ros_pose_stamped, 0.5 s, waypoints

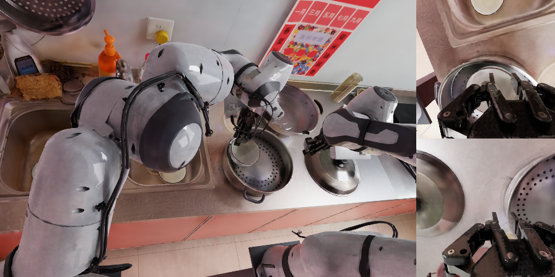R 359 -452 320, 0 0 -100, -1 100 0, 26. L 431 -191 286, -19 5 -98, 96 -22 -19, 34. Camera 2 203 1051, 47 -31 -83, -15 -95 27
right_pose: {position: {x: 0.3590, y: -0.4516, z: 0.3203}, orientation: {x: -0.003, y: 1.000, z: -0.001, w: 0.000}}
right_gripper: {position: 0.0262}
left_pose: {position: {x: 0.4314, y: -0.1909, z: 0.2864}, orientation: {x: -0.779, y: -0.620, z: 0.057, w: 0.077}}
left_gripper: {position: 0.0338}

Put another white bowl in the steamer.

right_pose: {position: {x: 0.3605, y: -0.4520, z: 0.3195}, orientation: {x: -0.004, y: 1.000, z: -0.001, w: 0.000}}
right_gripper: {position: 0.0258}
left_pose: {position: {x: 0.3452, y: -0.0265, z: 0.2855}, orientation: {x: -0.762, y: -0.640, z: 0.060, w: 0.074}}
left_gripper: {position: 0.0337}
